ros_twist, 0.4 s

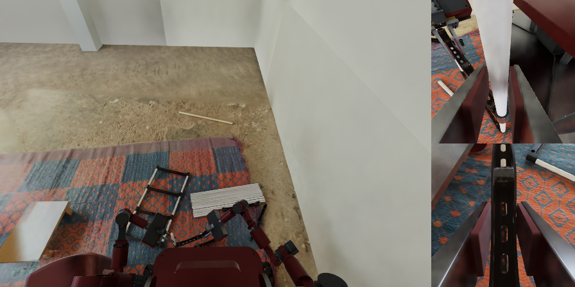R 375 19 201, -22 63 -74, 94 33 0, 19. L 318 196 304, -29 -82 -49, -94 34 -1, 16. Camera -50 1 1460, 68 -4 -73, -3 -100 3

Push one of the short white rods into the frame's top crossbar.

right_twist: {linear: {x: 0.000, y: 0.000, z: 0.000}, angular: {x: 0.00, y: 0.00, z: 0.00}}
right_gripper: {position: 0.000}
left_twist: {linear: {x: 0.000, y: -0.008, z: -0.136}, angular: {x: 0.03, y: -0.02, z: -0.01}}
left_gripper: {position: 0.015}
